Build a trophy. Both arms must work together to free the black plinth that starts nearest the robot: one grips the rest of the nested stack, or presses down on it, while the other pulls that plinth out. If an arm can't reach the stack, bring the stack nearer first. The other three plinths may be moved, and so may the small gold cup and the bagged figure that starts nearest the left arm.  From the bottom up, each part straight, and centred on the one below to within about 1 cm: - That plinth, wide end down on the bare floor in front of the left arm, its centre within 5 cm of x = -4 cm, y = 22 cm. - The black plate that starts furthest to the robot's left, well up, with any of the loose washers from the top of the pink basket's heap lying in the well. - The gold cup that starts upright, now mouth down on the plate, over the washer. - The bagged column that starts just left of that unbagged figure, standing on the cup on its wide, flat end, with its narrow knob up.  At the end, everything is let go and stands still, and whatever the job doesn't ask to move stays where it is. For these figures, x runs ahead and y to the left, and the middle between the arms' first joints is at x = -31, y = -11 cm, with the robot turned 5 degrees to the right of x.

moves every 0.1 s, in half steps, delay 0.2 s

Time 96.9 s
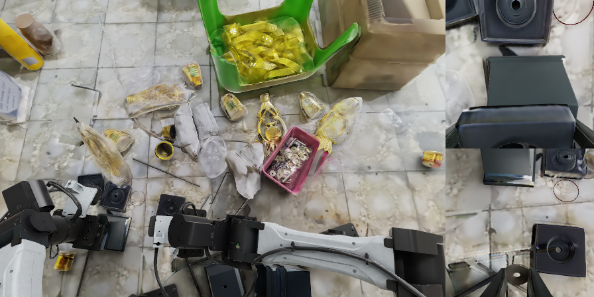C573 R462664245431572502505501600017 L412671250501600506599500486074

R432422493506504536490 L516492508505500498490
R434424493504504536490 L514494507505500498490
R436424494505504534490 L509494503
R439424493505504534490 L506494502
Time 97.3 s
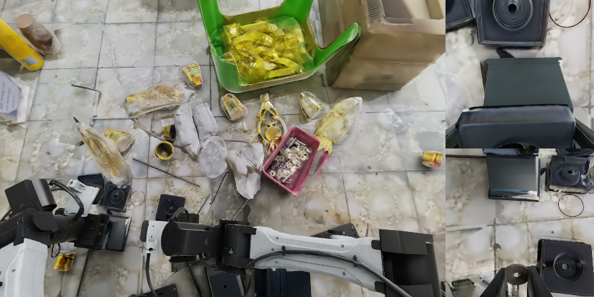C573 R458663243428569503505501600017 L413671251502600507599499486074

R441424494505504534490 L501494503
R446426496503502533490 L499494502
R452428498504502531490 L497496501
R454428498502502529490
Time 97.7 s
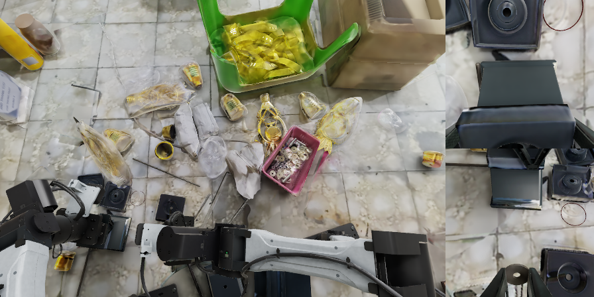C573 R455663242426567503505500600017 L414671251503600508599499486074

R456430499502502529490
R458430500502502529490
R460432498502502529490
R464438500502502524490
